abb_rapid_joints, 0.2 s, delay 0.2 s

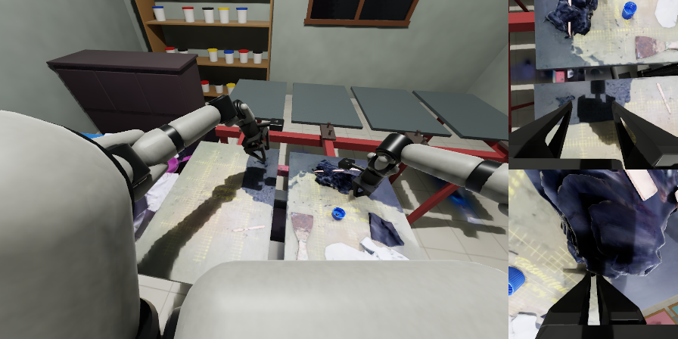R joints -35 60 -45 -101 26 65 -33, 466 -327 12, 6 3 -100, 64 -77 2, 8. L joints -47 27 -43 -86 -5 21 -80, 561 18 129, -12 -47 -87, -97 23 1, 64. Torso joints 688. Base. Camera 65 58 553, 70 0 -72, 0 -100 0
T_ROB_R: MoveAbsJ [-35.2,60.4,-44.7,-101.2,26.3,65.3,-33.2], vmax, fine, tool0;
T_ROB_R: g_MoveTo 8.3;
T_ROB_L: MoveAbsJ [-47.2,26.9,-43.0,-86.1,-5.5,21.0,-79.5], vmax, fine, tool0;
T_ROB_L: g_MoveTo 64.2;
Set_torso [688.3];
Set_base [0.0,0.0,0.0];

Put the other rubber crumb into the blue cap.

T_ROB_R: MoveAbsJ [-38.6,65.9,-47.0,-110.7,29.1,66.7,-35.1], vmax, fine, tool0;
T_ROB_R: g_MoveTo 1.7;
T_ROB_L: g_MoveTo 64.8;
